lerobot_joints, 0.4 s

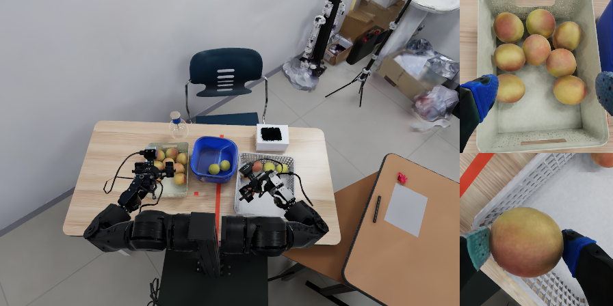R joints 21 49 -39 105 55 7 -69, 259 -126 147, 18 31 -93, 69 -72 -11, 52. L joints -7 -57 23 107 -60 27 36, 341 240 192, 72 -2 -69, 3 -100 6, 79. Camera -185 -45 1231, 49 0 -87, 3 -100 2
{"right_j1.pos": 21.2, "right_j2.pos": 49.4, "right_j3.pos": -39.4, "right_j4.pos": 104.8, "right_j5.pos": 55.3, "right_j6.pos": 7.3, "right_j7.pos": -68.9, "right_grip.pos": 56, "left_j1.pos": -6.5, "left_j2.pos": -56.7, "left_j3.pos": 23.3, "left_j4.pos": 106.6, "left_j5.pos": -59.8, "left_j6.pos": 27.4, "left_j7.pos": 36.0, "left_grip.pos": 84}

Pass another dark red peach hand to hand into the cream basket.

{"right_j1.pos": 16.7, "right_j2.pos": 48.6, "right_j3.pos": -42.0, "right_j4.pos": 103.3, "right_j5.pos": 35.9, "right_j6.pos": 22.4, "right_j7.pos": -39.8, "right_grip.pos": 49, "left_j1.pos": -0.8, "left_j2.pos": -56.2, "left_j3.pos": 18.7, "left_j4.pos": 108.9, "left_j5.pos": -74.6, "left_j6.pos": 11.7, "left_j7.pos": 36.2, "left_grip.pos": 78}
